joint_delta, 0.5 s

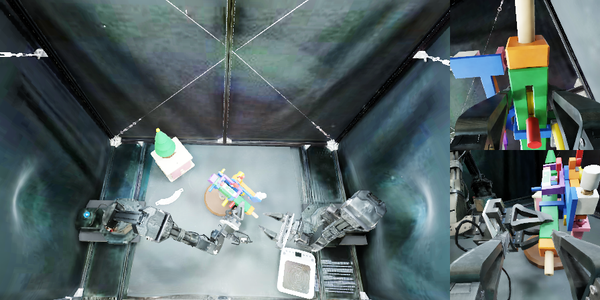R joints 44 0 72 -113 89 169, -19 -159 194, 40 91 9, 91 -39 -9, 48. L joints -16 40 7 -77 -79 155, 62 -71 141, 83 -56 0, 22 32 -92, 36. Camera -217 19 1256, 44 -1 -90, 1 -100 2

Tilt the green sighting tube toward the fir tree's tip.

R500500500500500500499 L500504493499500505516
